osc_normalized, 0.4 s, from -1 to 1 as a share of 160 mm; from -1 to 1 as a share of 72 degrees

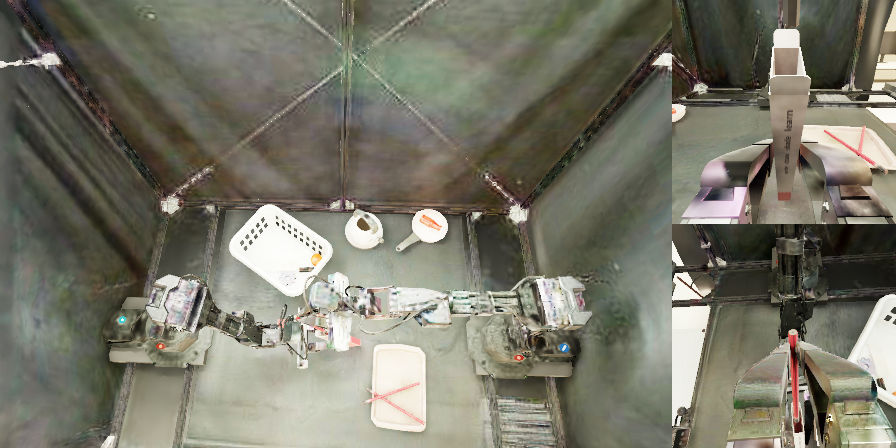R -29 82 371, -4 84 -54, 100 3 -2, 3. L -21 4 127, 5 -100 -5, -100 -5 0, 16. Camera -224 2 1234, 44 1 -90, 3 -100 0

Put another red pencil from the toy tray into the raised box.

[0.001, -0.019, -0.020, 0.000, 0.000, 0.000, 1.00, 0.000, 0.000, 0.000, -0.002, 0.001, 0.000, 0.99]
